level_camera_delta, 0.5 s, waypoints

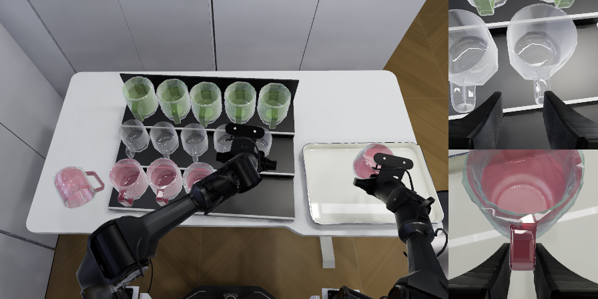R 397 796 310, 15 82 55, 97 0 -26, 18. L 45 724 357, 11 82 57, 98 -1 -19, 34. Camera 881, -2 89 46, 100 2 0

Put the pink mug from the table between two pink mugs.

R498478500500499500482 L416479496497495502540
